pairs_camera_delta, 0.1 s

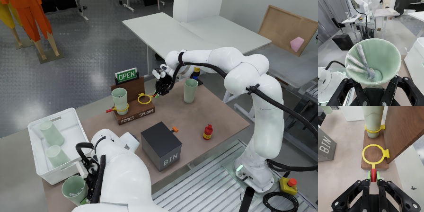R -20 -71 1303, -57 75 34, -46 -63 62, 17. L -347 384 839, -70 72 -3, -61 -57 55, 78. Camera 982, 1 -70 -72

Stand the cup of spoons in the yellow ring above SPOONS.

R: position x=+0 y=+0 z=+0 rotation rx=+0.0 ry=+0.1 rz=+0.0 grip=-17 | L: position x=+3 y=-11 z=+5 rotation rx=-0.2 ry=+2.2 rz=+2.1 grip=-40
